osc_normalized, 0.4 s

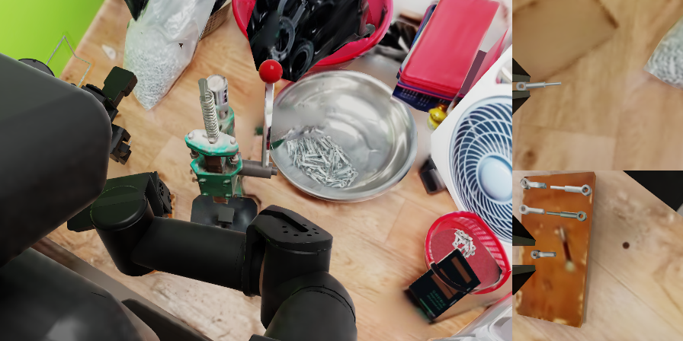R 250 105 43, 12 1 -99, 79 60 10, 20. L 342 267 42, 13 1 -99, 8 -100 0, 9. Camera 58 -206 947, 38 20 -90, 46 -89 0

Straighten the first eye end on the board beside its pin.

[-0.004, -0.002, -0.071, -0.002, 0.005, -0.001, 0.67, 0.000, 0.000, 0.000, 0.000, 0.000, 0.000, 1.00]
